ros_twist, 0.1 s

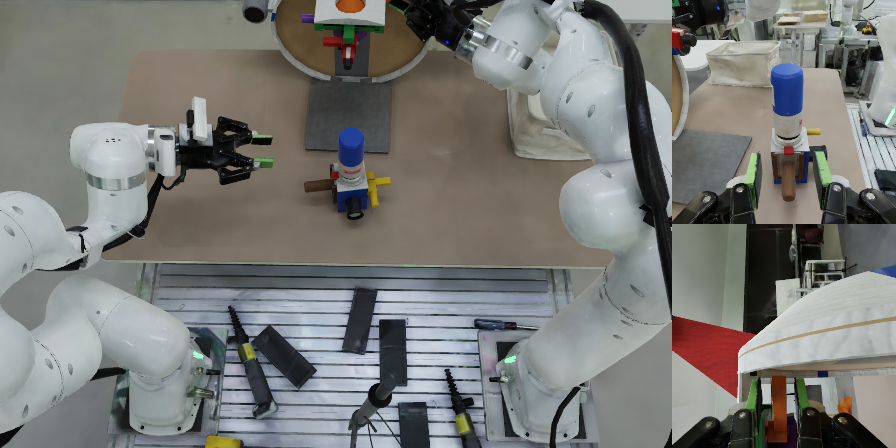R 662 -82 310, 62 78 0, -1 0 -100, 29. L 341 174 228, 14 -96 -23, -99 -14 0, 47. Camera -245 18 1165, 42 2 -91, 2 -100 -1

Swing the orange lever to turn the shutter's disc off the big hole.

right_twist: {linear: {x: 0.006, y: 0.001, z: -0.001}, angular: {x: 0.00, y: 0.00, z: 0.00}}
right_gripper: {position: 0.030}
left_twist: {linear: {x: 0.000, y: 0.000, z: 0.000}, angular: {x: 0.00, y: 0.00, z: 0.00}}
left_gripper: {position: 0.047}
